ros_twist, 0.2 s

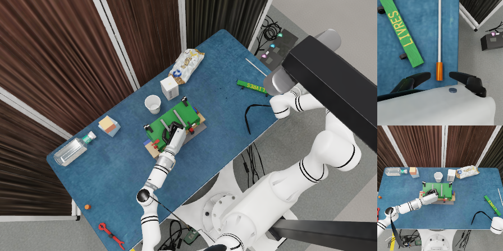R 298 -558 55, 48 2 -88, 5 -100 0, 31, tips -9 73 129, -9 127 135, -15 88 81, -33 87 76, -52 92 73. L 473 53 161, 91 -3 -41, -3 -100 0, 8, tips -7 82 134, -5 116 141, 6 89 89, 23 90 84, 42 97 82. Camera 139 207 1201, 26 -21 -94, -64 -77 0

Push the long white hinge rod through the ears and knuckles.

right_twist: {linear: {x: 0.005, y: 0.002, z: -0.035}, angular: {x: 0.00, y: 0.00, z: 0.00}}
right_gripper: {position: 0.035}
right_thumb: {thumb_x: 0.000, thumb_y: 0.000, thumb_z: 0.000}
right_index: {index_x: 0.000, index_y: 0.000, index_z: 0.000}
right_middle: {middle_x: 0.000, middle_y: 0.000, middle_z: 0.000}
right_ring: {ring_x: 0.000, ring_y: 0.000, ring_z: 0.000}
right_little: {little_x: 0.000, little_y: 0.000, little_z: 0.000}
left_twist: {linear: {x: 0.000, y: 0.000, z: 0.000}, angular: {x: 0.00, y: 0.00, z: 0.00}}
left_gripper: {position: 0.000}
left_thumb: {thumb_x: 0.000, thumb_y: 0.000, thumb_z: 0.000}
left_index: {index_x: 0.000, index_y: 0.000, index_z: 0.000}
left_middle: {middle_x: 0.000, middle_y: 0.000, middle_z: 0.000}
left_ring: {ring_x: 0.000, ring_y: 0.000, ring_z: 0.000}
left_little: {little_x: 0.000, little_y: 0.000, little_z: 0.000}
